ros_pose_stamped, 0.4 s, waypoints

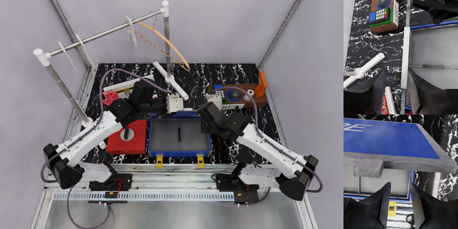R 205 -149 194, 62 5 -78, 9 -100 0, 31. L 246 -2 293, 28 -84 -45, -90 -7 -43, 31. Camera -171 12 947, 50 0 -86, 0 -100 0
right_pose: {position: {x: 0.2054, y: -0.1489, z: 0.1944}, orientation: {x: -0.943, y: -0.042, z: -0.330, w: 0.013}}
right_gripper: {position: 0.0308}
left_pose: {position: {x: 0.2459, y: -0.0020, z: 0.2927}, orientation: {x: 0.546, y: -0.655, z: 0.487, w: 0.189}}
left_gripper: {position: 0.0315}

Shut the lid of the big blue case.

right_pose: {position: {x: 0.1964, y: -0.1874, z: 0.2397}, orientation: {x: -0.916, y: -0.128, z: -0.377, w: 0.057}}
right_gripper: {position: 0.0310}
left_pose: {position: {x: 0.2458, y: -0.0021, z: 0.2929}, orientation: {x: 0.544, y: -0.655, z: 0.488, w: 0.190}}
left_gripper: {position: 0.0302}
